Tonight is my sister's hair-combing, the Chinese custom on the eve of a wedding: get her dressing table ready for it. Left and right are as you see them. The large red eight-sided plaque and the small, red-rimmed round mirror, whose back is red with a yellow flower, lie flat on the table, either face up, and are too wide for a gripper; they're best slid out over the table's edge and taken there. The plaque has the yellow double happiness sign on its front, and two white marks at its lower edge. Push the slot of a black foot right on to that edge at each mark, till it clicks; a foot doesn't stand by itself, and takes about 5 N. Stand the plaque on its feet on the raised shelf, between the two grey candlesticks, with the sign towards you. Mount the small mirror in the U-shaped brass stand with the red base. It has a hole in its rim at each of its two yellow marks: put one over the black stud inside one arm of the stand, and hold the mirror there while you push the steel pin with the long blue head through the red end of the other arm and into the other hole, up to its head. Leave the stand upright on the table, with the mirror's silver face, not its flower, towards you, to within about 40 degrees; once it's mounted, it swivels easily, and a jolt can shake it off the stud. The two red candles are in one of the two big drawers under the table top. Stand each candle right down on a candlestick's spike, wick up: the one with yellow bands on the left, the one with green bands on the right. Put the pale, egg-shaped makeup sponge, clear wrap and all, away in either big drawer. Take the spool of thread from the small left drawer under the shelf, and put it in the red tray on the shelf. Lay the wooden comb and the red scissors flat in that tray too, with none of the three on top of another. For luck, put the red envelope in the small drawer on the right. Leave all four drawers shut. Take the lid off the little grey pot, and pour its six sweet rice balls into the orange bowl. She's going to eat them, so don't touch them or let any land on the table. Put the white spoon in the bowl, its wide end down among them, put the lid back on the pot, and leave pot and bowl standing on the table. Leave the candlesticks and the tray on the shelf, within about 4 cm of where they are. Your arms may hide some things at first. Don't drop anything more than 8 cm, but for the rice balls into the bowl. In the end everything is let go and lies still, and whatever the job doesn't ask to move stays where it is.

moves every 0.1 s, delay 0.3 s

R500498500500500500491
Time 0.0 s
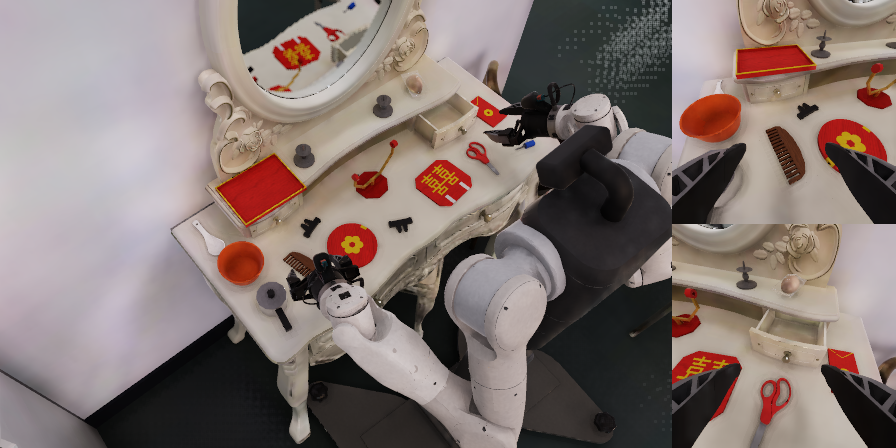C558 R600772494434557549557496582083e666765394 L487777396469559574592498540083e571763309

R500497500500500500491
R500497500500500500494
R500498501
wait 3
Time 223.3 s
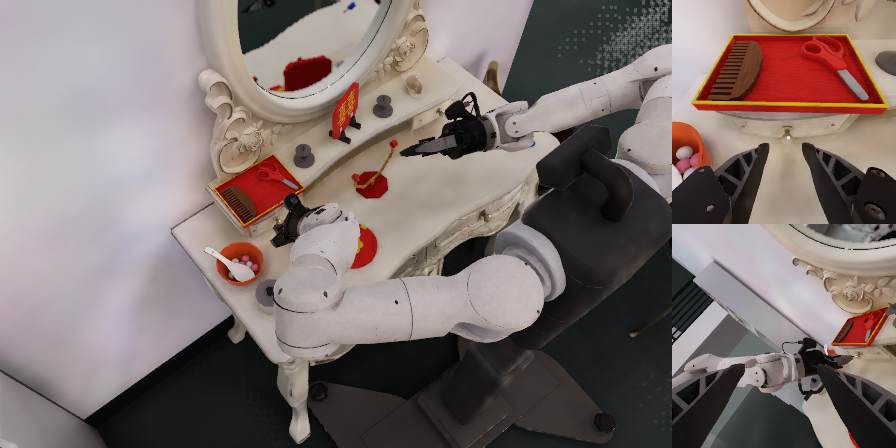C558 R540735441407491465472580553074e671708469 L469789430455571554577500564035e492695334

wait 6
L498503502
L496506505
L496507505
L496506505
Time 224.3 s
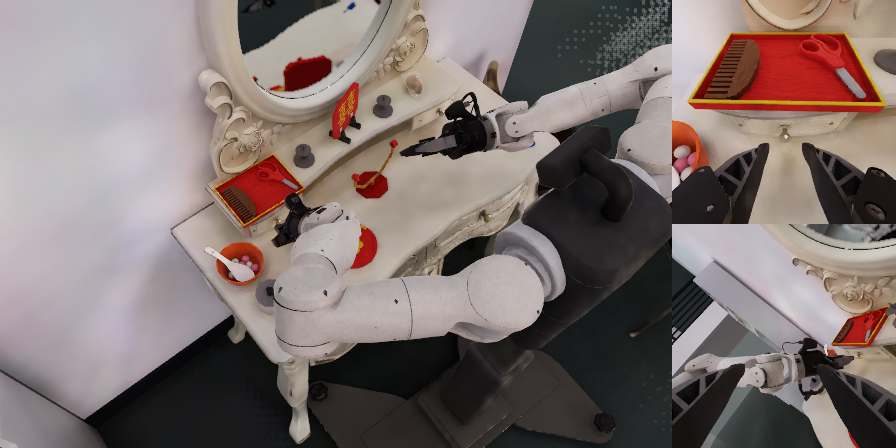C558 R540735441407491465472580553074e671708469 L470789430455571554577500564035e492695334

L496505504
L496504504
L497503503
L498503503
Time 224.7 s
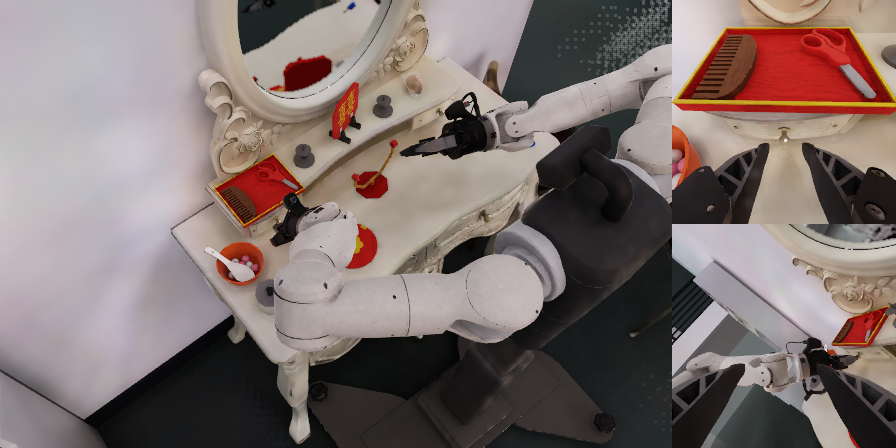C558 R540735441407491465472580553074e671708469 L468792432455571554577500564035e492696338

L498503503
L498504503
L498503503
L498503503
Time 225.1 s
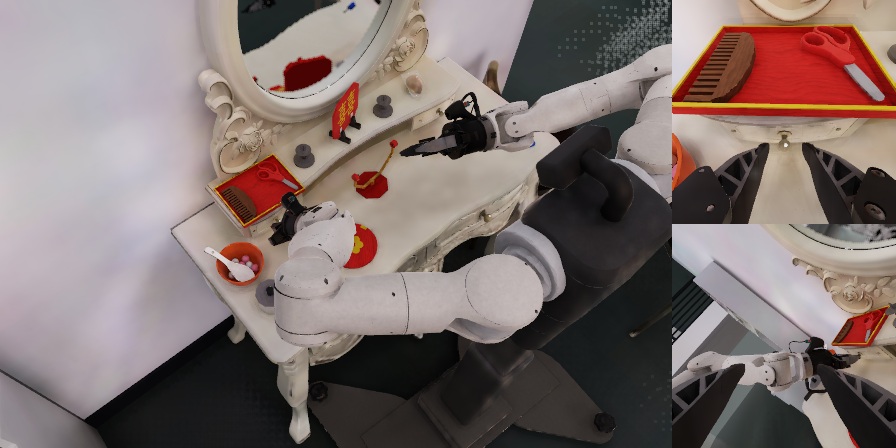C558 R540735441407491465472580553074e671708469 L467793434455571554577501564035e491697339

L498503503
L498504503
L497504503
L497503503
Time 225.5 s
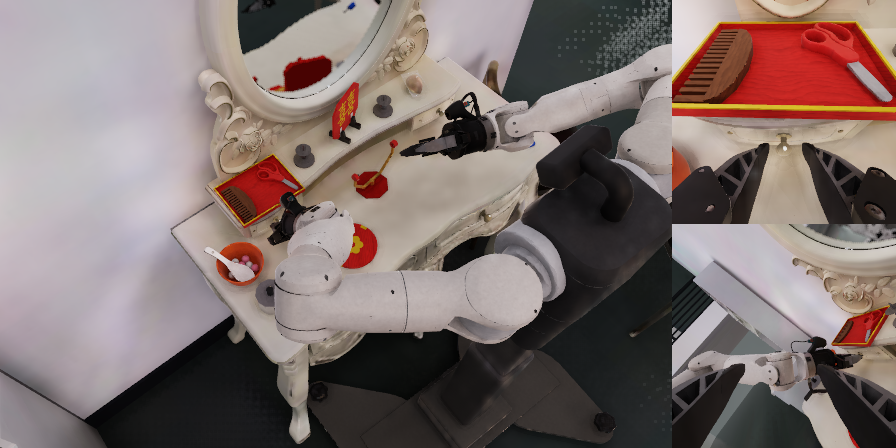C558 R540735441407491465472580553074e671708469 L466795435455571554577501564035e491698341

L497503503
L498503503
L499502502
L500500501501500500465
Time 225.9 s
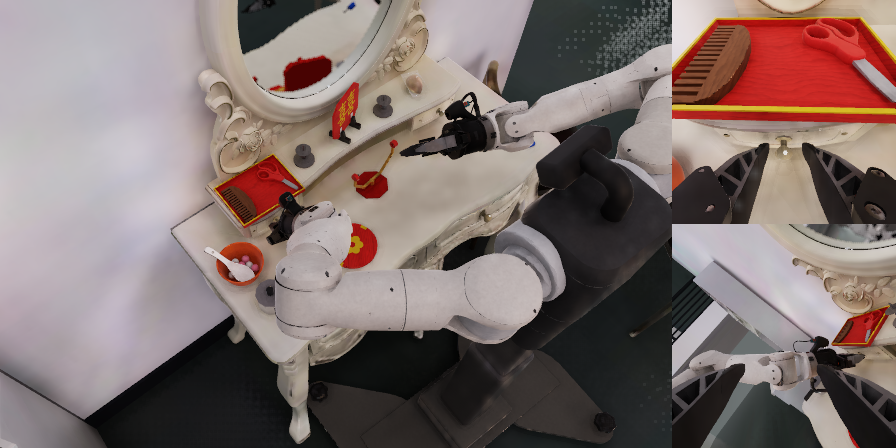C558 R540735441407491465472580553074e671708469 L465796436455571554577501564035e491698343

L500500501501500500465
L500500500500500500479
L502500502500500500484
L502500502500501500484
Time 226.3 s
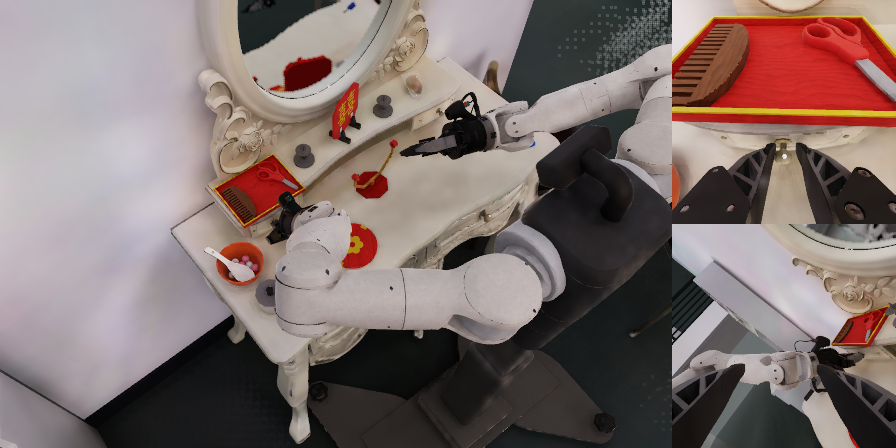C558 R540735441407491465472580553074e671708469 L465797436454571554577500564019e491699343

L502500502500501499484
L502500502
L502500502
L502500502
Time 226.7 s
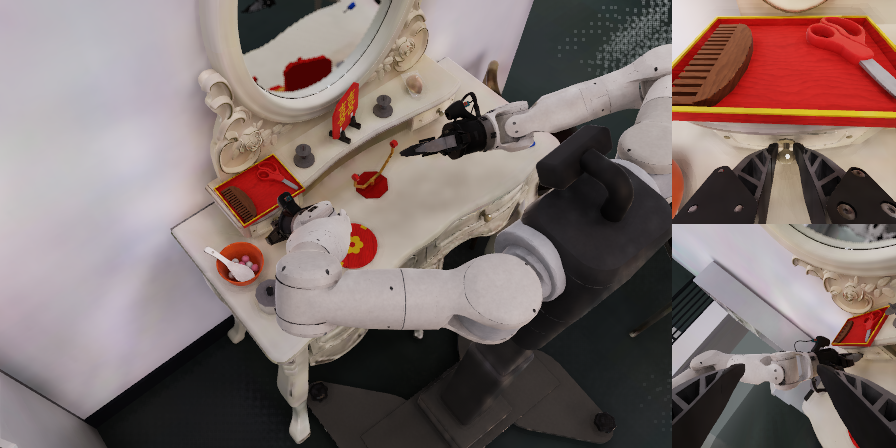C558 R540735441407491465472580553074e671708469 L464797436454571553576501565017e491699343

L502500502
L502500502
L502500502
L502500502
L502500502
L506500497
L510500492
L512500489
L512500489
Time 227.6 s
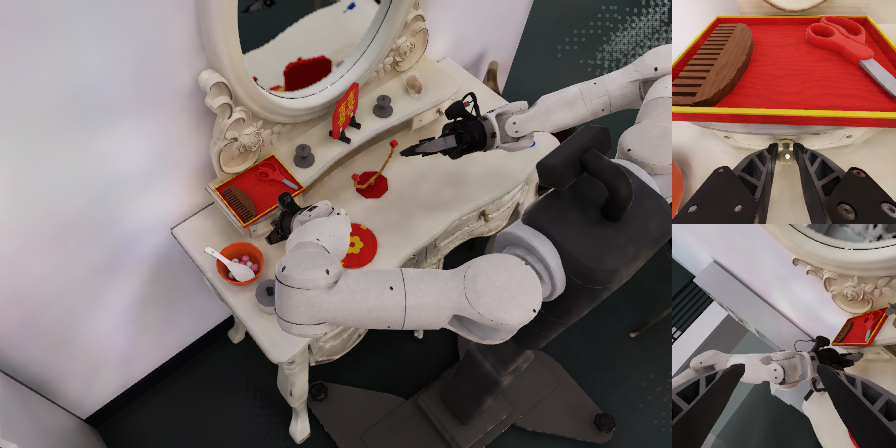C558 R540735441407491465472580553074e671708469 L464797436454571553576501565017e491699343

L512500489
L512500490
L512500490
L512500490
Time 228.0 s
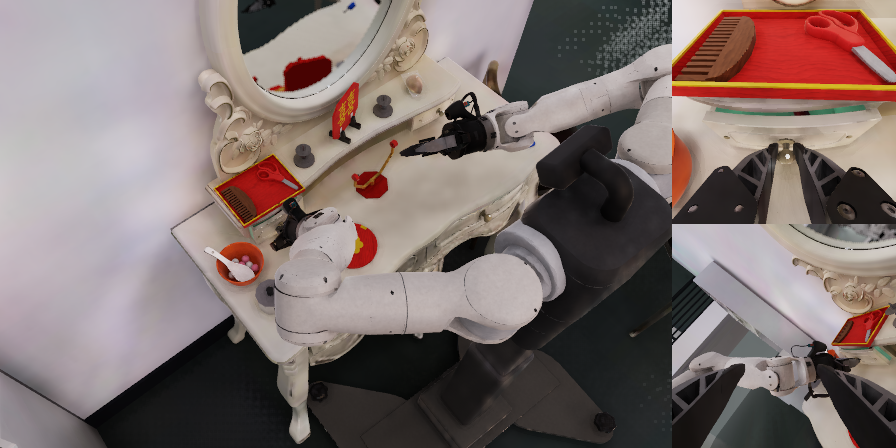C558 R540735441407491465472580553074e671708469 L468797432454571554576500564017e491698340

L512500490
L512500490
L511500491
L510500492
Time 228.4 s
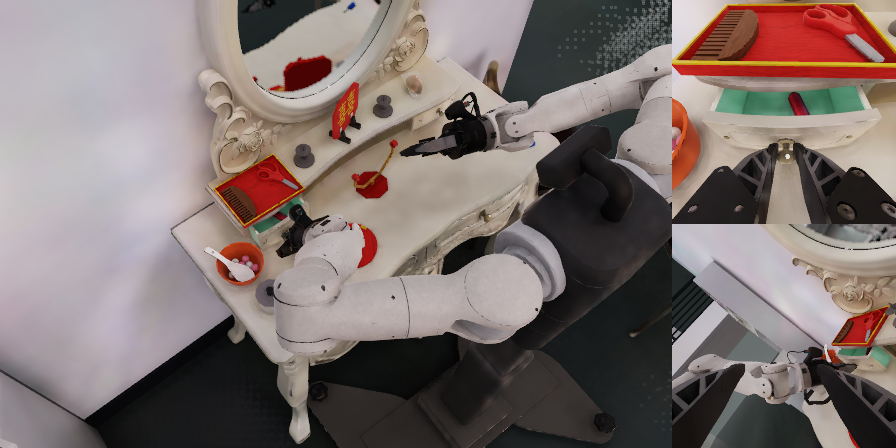C558 R540735441407491465472580553074e671708469 L472797427454571554576501564017e492698336

L509500493
L509500494
L508500494
L508500494
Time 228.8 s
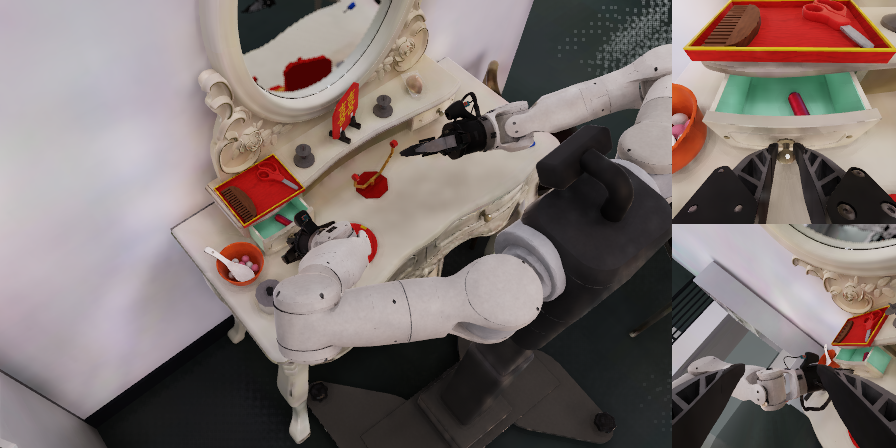C558 R540735441407491465472580553074e671708469 L475797424454571554576500564017e492698333

L508500495
L507500496
L506500496
L506500497
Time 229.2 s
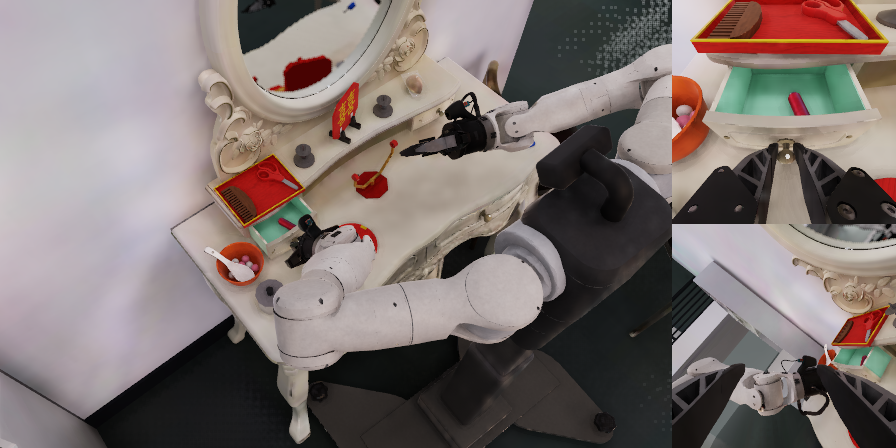C558 R540735441407491465472580553074e671708469 L477797421454571554576500564017e492698331

L506500497
L506500497
L506500496
L506500496
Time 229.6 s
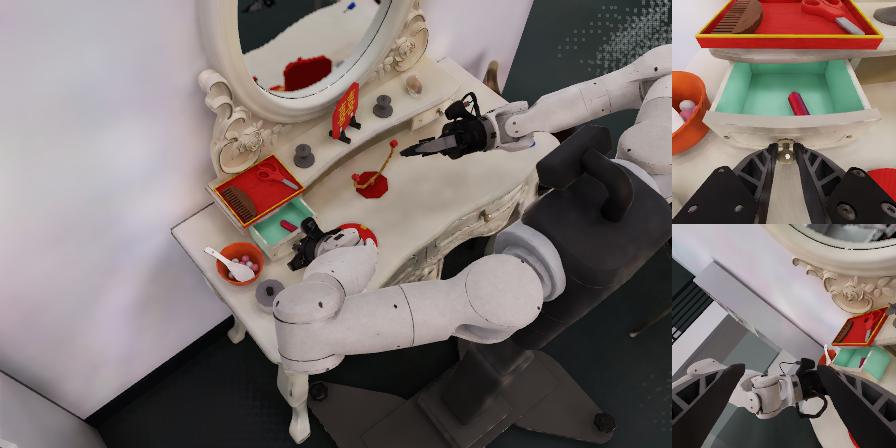C558 R540735441407491465472580553074e671708469 L478797419454571554576500564017e492698329

L506500497
L506500497
L506500497
L506500496
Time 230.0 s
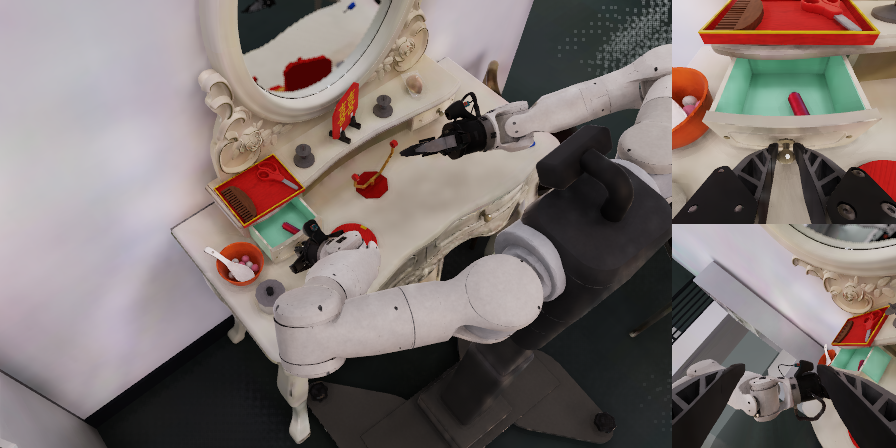C558 R540735441407491465472580553074e671708469 L479797418454571554576500564017e493698328

L506500497
L505500499
L503500500
L503500500
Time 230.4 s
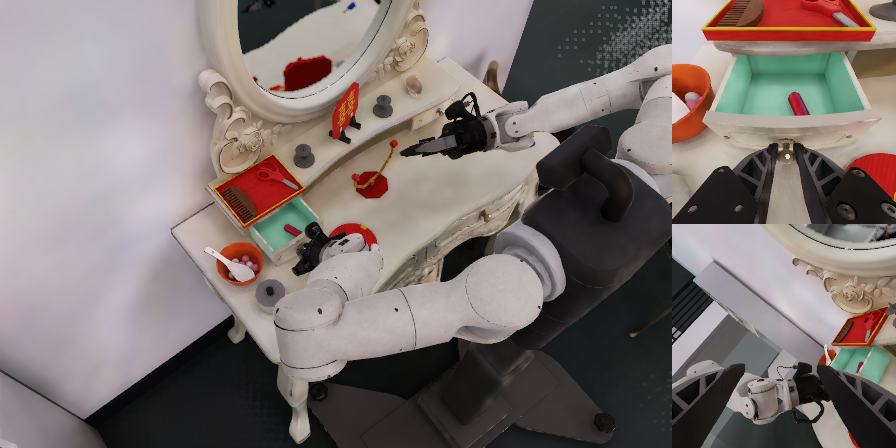C558 R540735441407491465472580553074e671708469 L481797416454571554576500564017e493698327

L503500501
L503500501
L503500501
L503500501
L503500501
L503500501
L503500501501501500518
L503500501501501500518
L502500500500500500515
L497501498
L498501499
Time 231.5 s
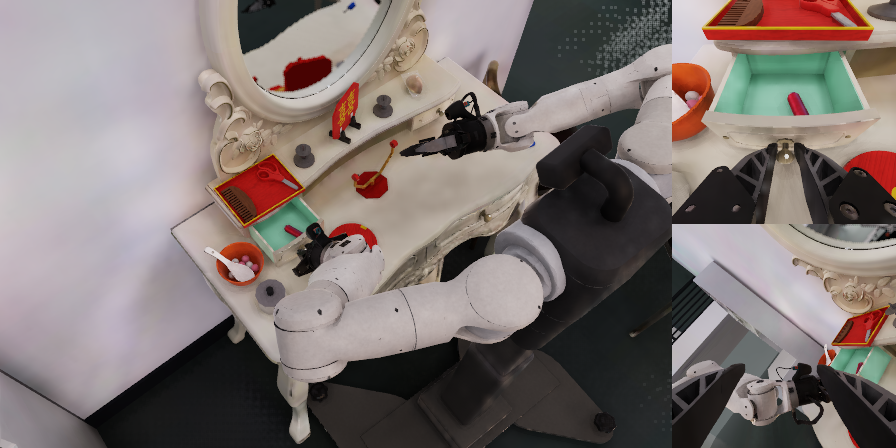C558 R540735441407491465472580553074e671708469 L482797416455571554577500564025e493698327

L497500499
L497500499
L496500499
L496500499
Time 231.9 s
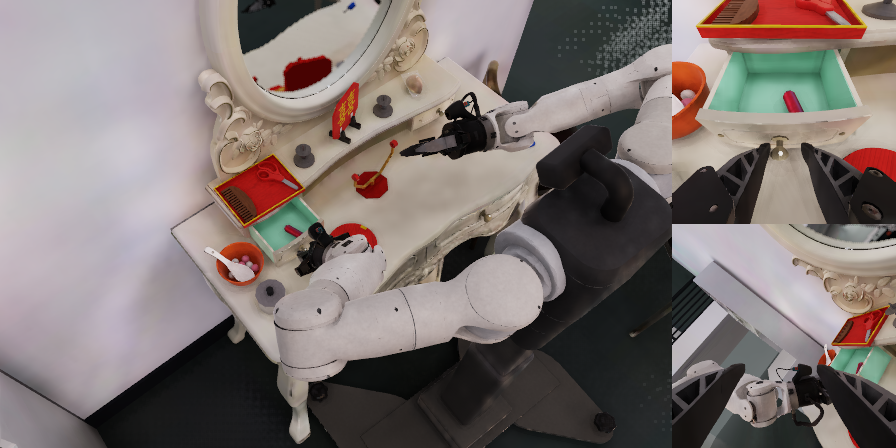C558 R540735441407491465472580553074e671708469 L483797417455571555577500564033e493698326

L500483495
L504467490
L505457492
L504457493
L501473497
L499490500
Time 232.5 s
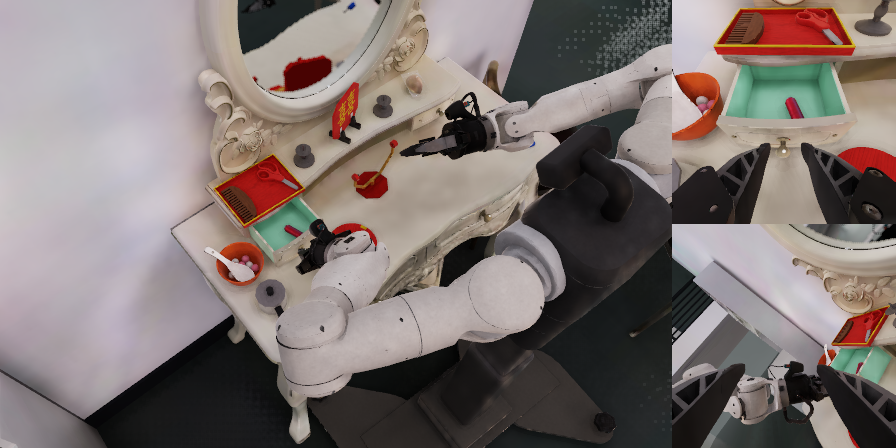C558 R540735441407491465472580553074e671708469 L484789414455571554577500564033e495697320

L497499499
L497499499
L497499499
L497499499
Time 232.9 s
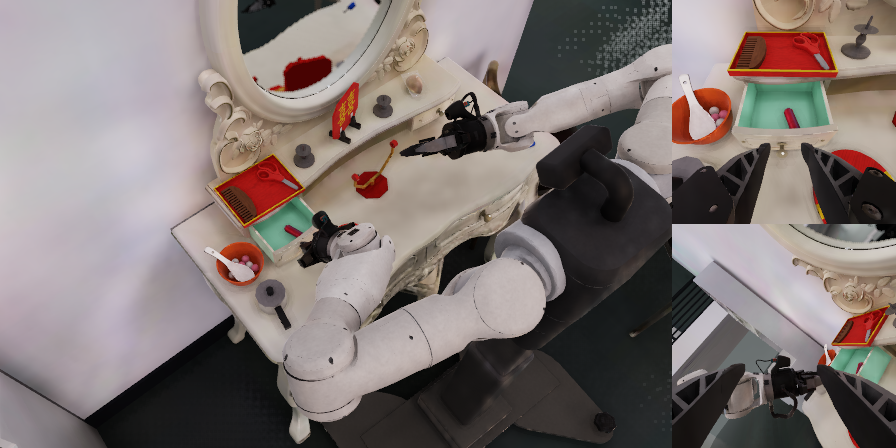C558 R540735441407491465472580553074e671708469 L485780413455571554577500564033e498696312

L496499499
L496499499
L497500499
L497500499
L497500499
L497500499
L497500499
L498500500
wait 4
L496501499499499500500e500500500
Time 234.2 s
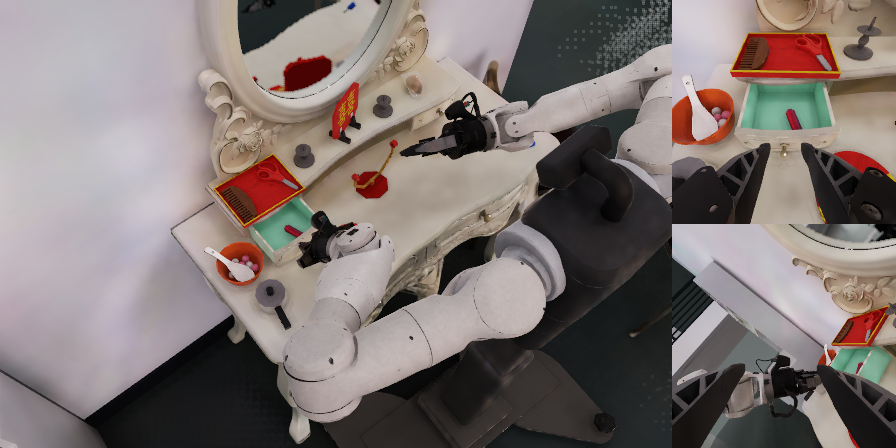C558 R540735441407491465472580553074e671708469 L485780413454571554577500564033e498696312

L486503498496497500500e498499505
L473505497492494501500e495498513
L463504499489491501500e492498521
L461502501488489500500e491500526
L463500506488488498500e491503530
L471499511489488494500e492506534
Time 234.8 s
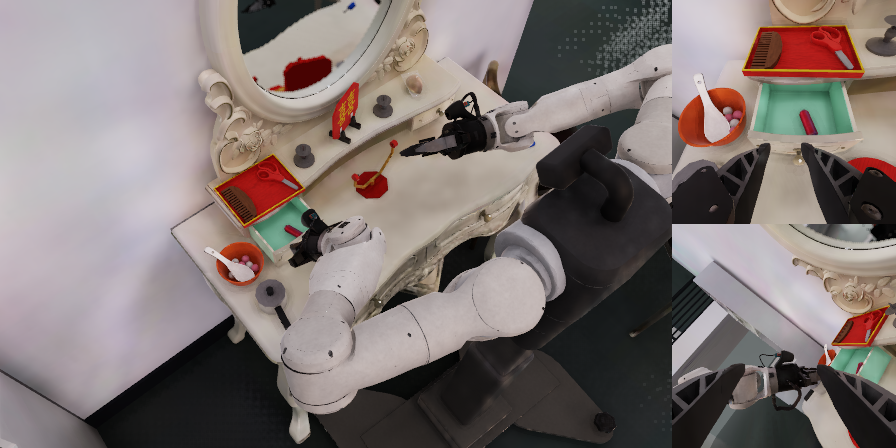C558 R540735441407491465472580553074e671708469 L477781412451575545572506569033e496696316

L482499517490489491500e493509536
L494499522492490488500e495513536
L506501525494491485500e497516535
L513501525496493483500e500517531
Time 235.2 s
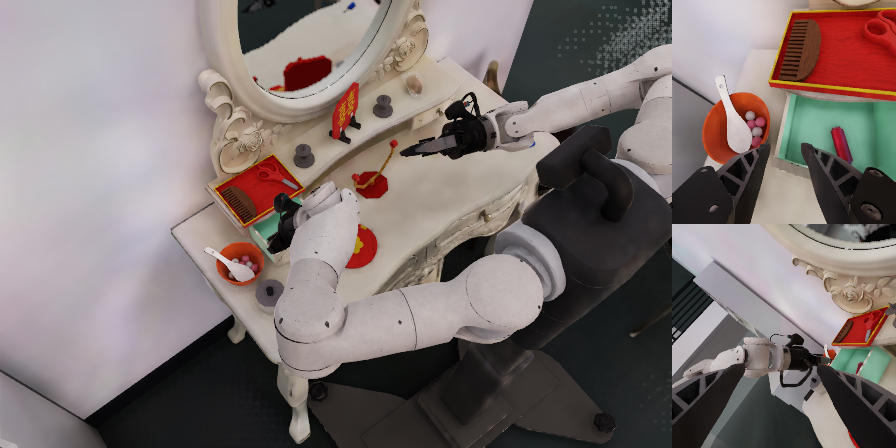C558 R540735441407491465472580553074e671708469 L465782415451584523561514578033e493698329

L519502523497495482500e501517527
L519502520498497483500e502516522
L517502516499498487500e502513517
L510501509500498493500e502508509
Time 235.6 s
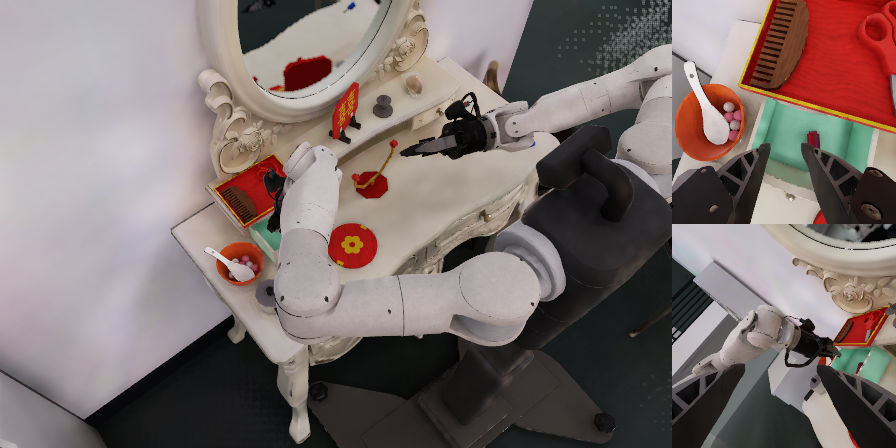C558 R540735441407491465472580553074e671708469 L469782425470595511555508583033e492704342

L504501503e501503503
hold
hold
hold
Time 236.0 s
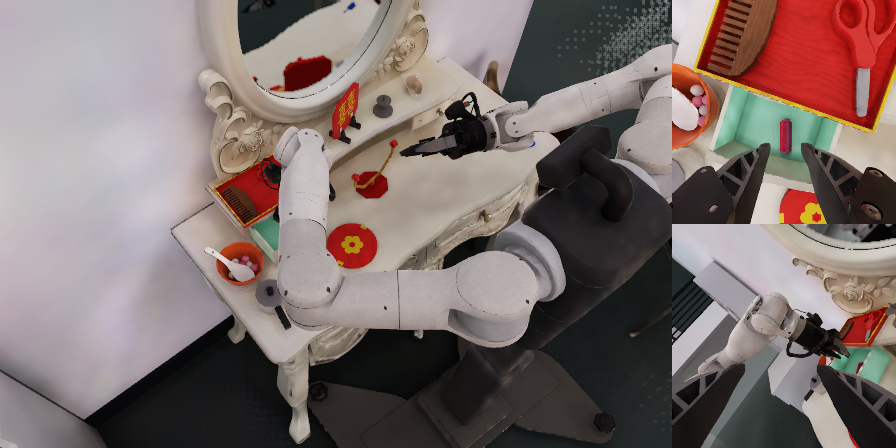C558 R540735441407491465472580553074e671708469 L475782430485598509553500585033e492708349

hold
L499506501
L498512501
L497515501
L497514501
L497513502
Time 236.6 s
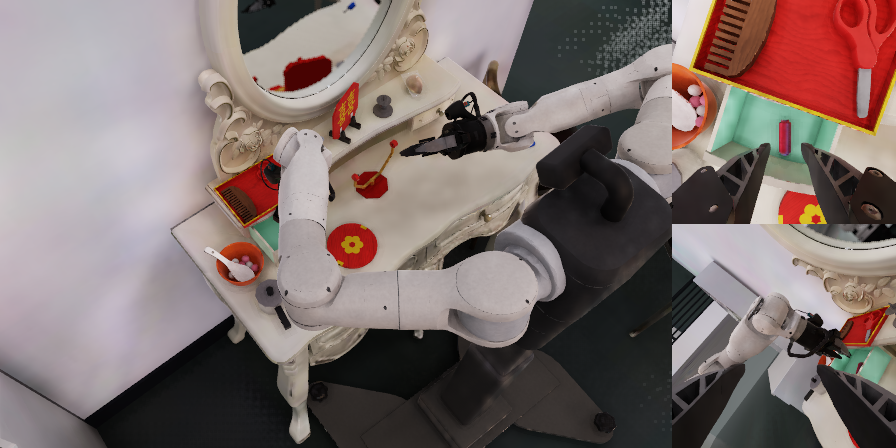C558 R540735441407491465472580553074e671708469 L475784431485598510553500585033e492709349

L498510501e500497505
L499509500e500496504
L497507501
L497508502
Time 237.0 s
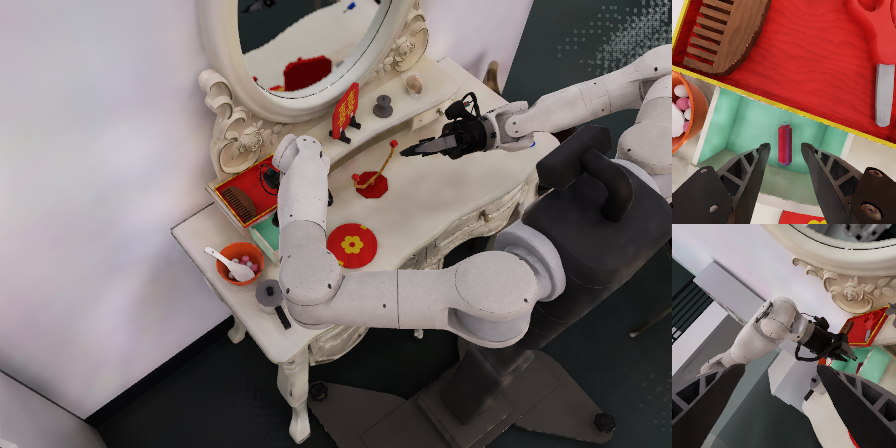C558 R540735441407491465472580553074e671708469 L474789431485598509553500585033e493711350

L498509501
L499508501
L499507501
L499507501
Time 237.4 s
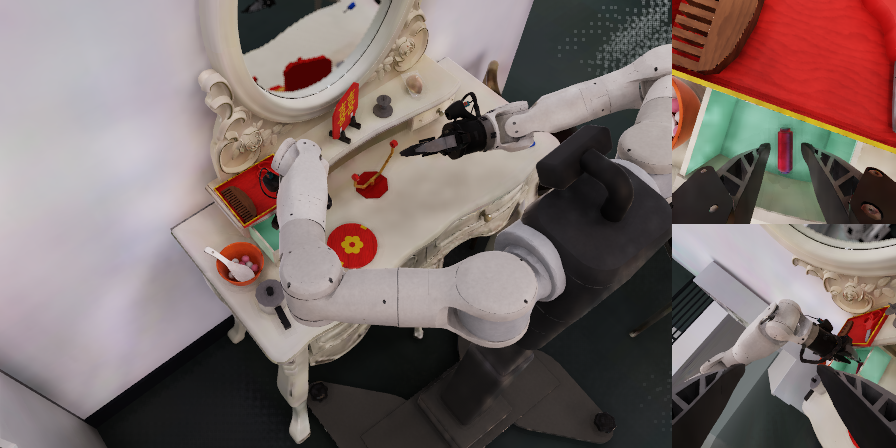C558 R540735441407491465472580553074e671708469 L473793432485598510553500585033e493710352

L498506500
L499505500
L499505501
L500505501
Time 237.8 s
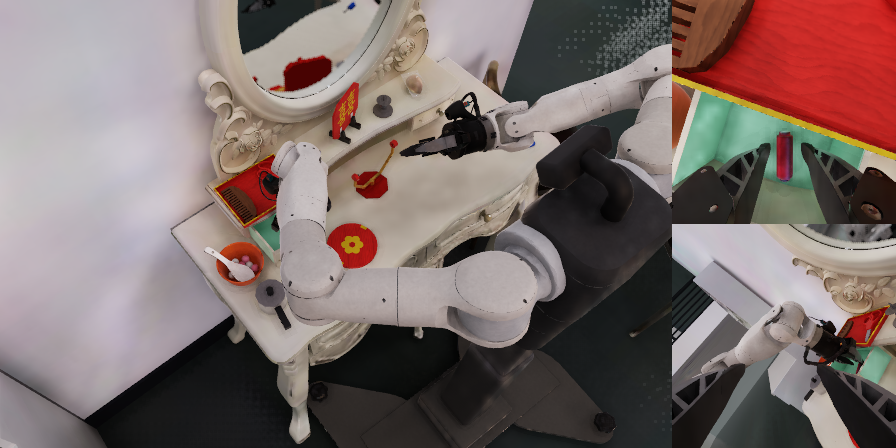C558 R540735441407491465472580553074e671708469 L473795432485598509553500585033e493711353

L499505500
L499505500
L499505500
L499505501
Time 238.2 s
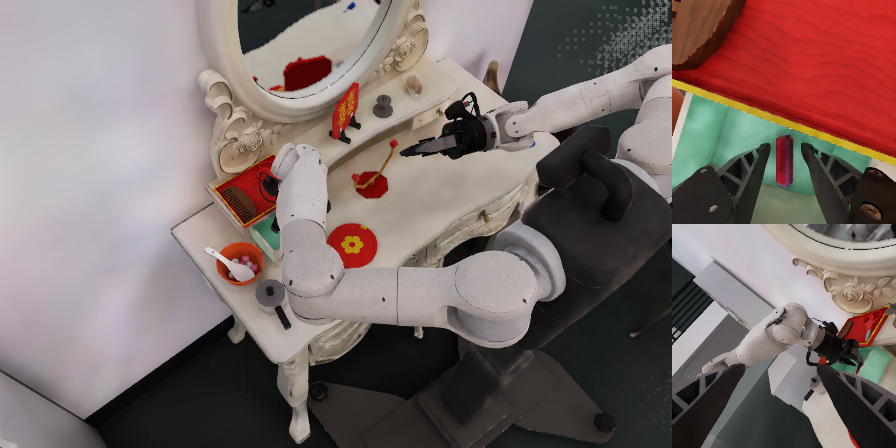C558 R540735441407491465472580553074e671708469 L472797432485598509553500585033e493712353

L499505500
L499505500
L499505500
L500503500500500500467
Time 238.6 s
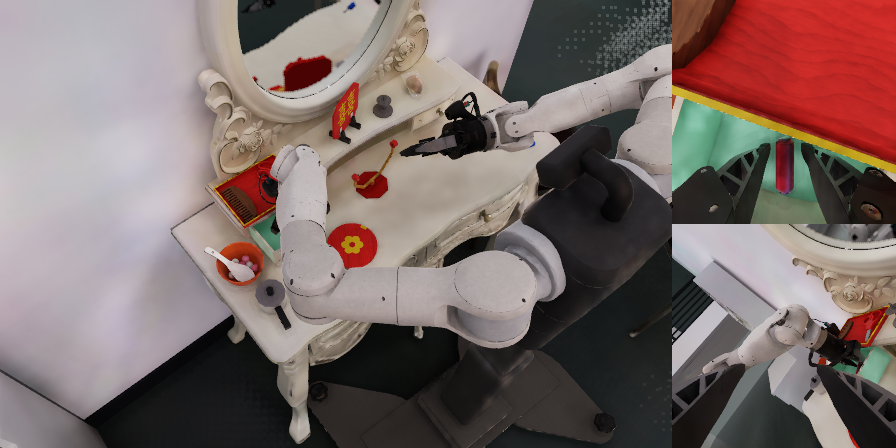C558 R540735441407491465472580553074e671708469 L472799432485598510553500585033e494713354

L500502500500500500467
L500501500500500500480
L500500500500500500482
L500500500500500500482
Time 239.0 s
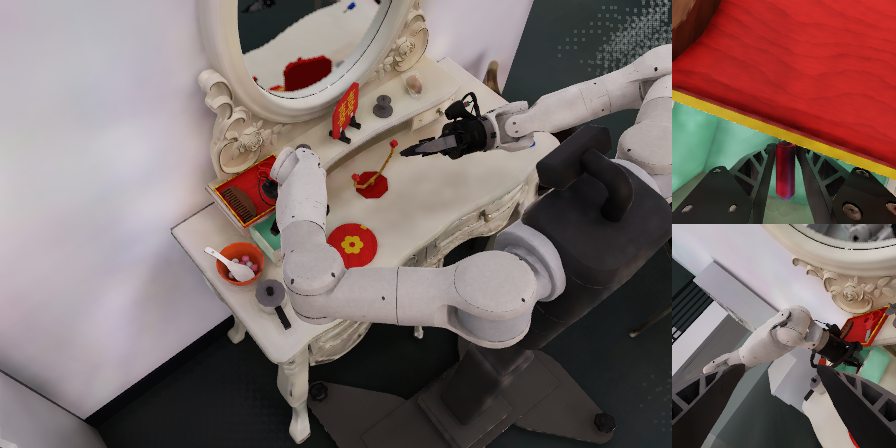C558 R540735441407491465472580553074e671708469 L472800432485598509553500585019e494713354

L500501500500500500482
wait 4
L500479500
L500457500
L498444503501499500490
L499448502501497500490
L494458503501490501490
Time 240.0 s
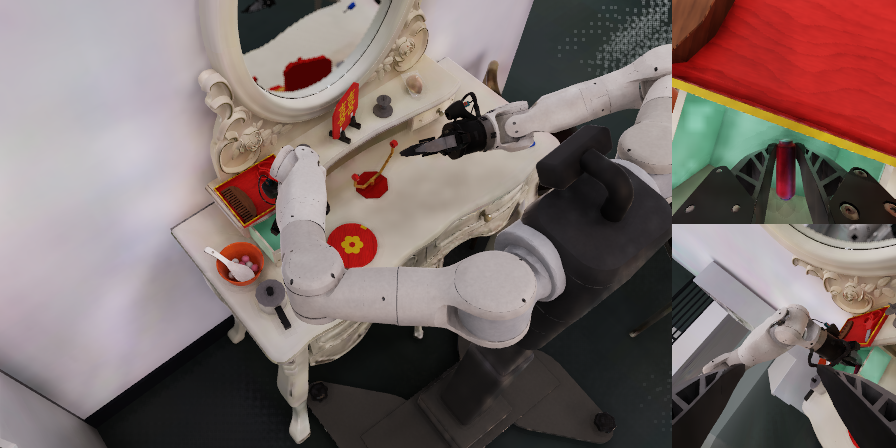C558 R540735441407491465472580553074e671708469 L472796432486599508553500585018e493712353

L489465505502485501490
L488480508501487501490
L487489509501490501490
L490495509501492501490e502493512
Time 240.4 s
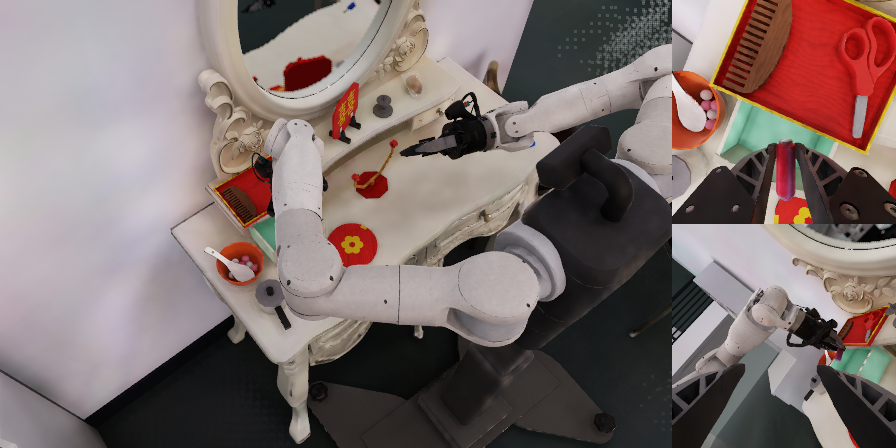C558 R540735441407491465472580553074e671708469 L471778432485599508544500590018e492705352

L489495508501492501490e502492511
L491496506500494501490
L492498505500495500490
L492498505500495500490
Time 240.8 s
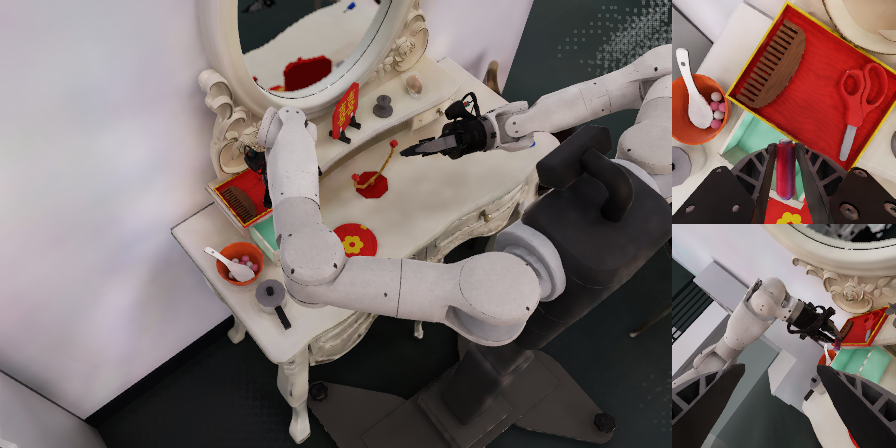C558 R540735441407491465472580553074e671708469 L466774436483598507531499595018e493703357

L492498505500494500490
L493499505500494500490
L494499505501495500490
L495499504500496500490
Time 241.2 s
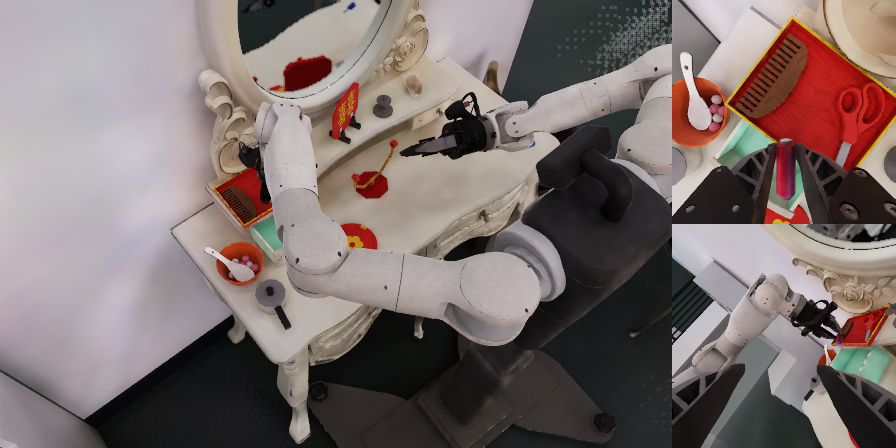C558 R540735441407491465472580553074e671708469 L463773438482598505525499597018e494702360

L496499504500497500490
L497499504500497500490
L497499502
L497499502500497500490
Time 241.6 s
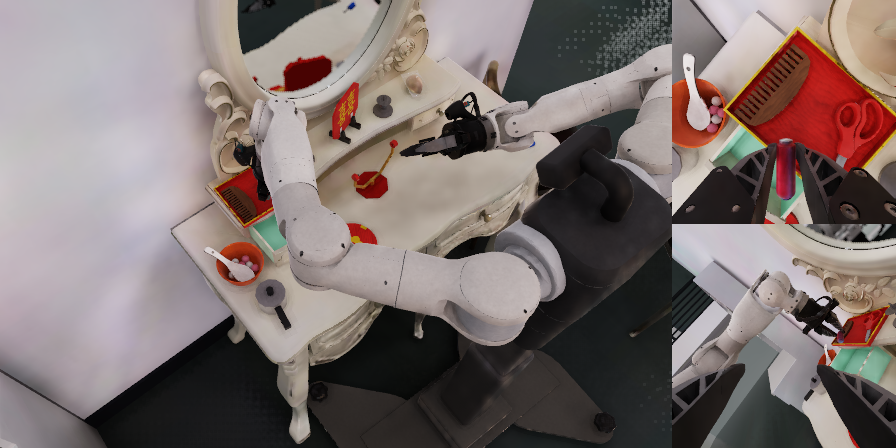C558 R540735441407491465472580553074e671708469 L461773440481598504517499598018e495702364

L497499503500496500490
L497499504500496499490
L497499503500496499490
L496499502500495500490
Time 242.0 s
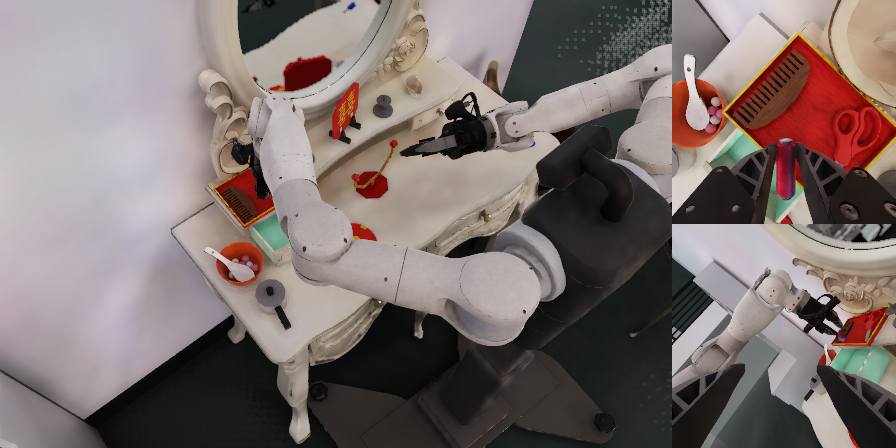C558 R540735441407491465472580553074e671708469 L459773441481598503513499599018e496702366

L497499503500495500490e504506509
L497499504499496499490e505507510
L497500503499496499490
L496499502500496500490
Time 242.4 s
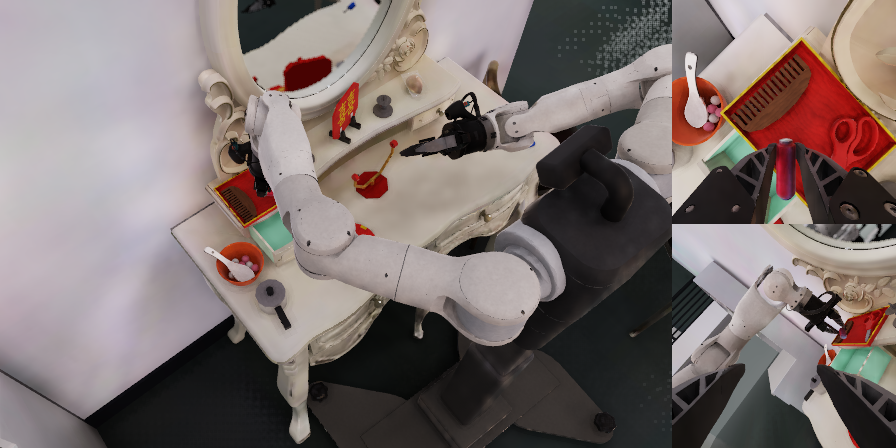C558 R540735441407491465472580553074e671708469 L458773442481598502507499600018e497703369

L497499501
hold
hold
hold
